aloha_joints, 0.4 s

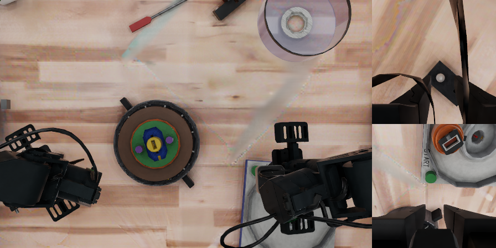R joints 16 83 60 -46 0 14, -89 -153 130, -10 32 -94, -99 -5 9, 21. L joints -20 87 46 -56 10 131, -96 282 41, -13 22 -97, 86 51 0, 21. Camera 4 6 856, 0 0 -100, 1 -100 0
[-0.343, 1.523, 0.796, -0.979, 0.181, 2.291, 0.27, 0.283, 1.455, 1.040, -0.809, -0.001, 0.250, 0.27]

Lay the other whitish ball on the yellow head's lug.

[-0.341, 1.534, 0.788, -0.962, 0.183, 2.299, 0.28, 0.283, 1.455, 1.040, -0.809, -0.001, 0.250, 0.25]
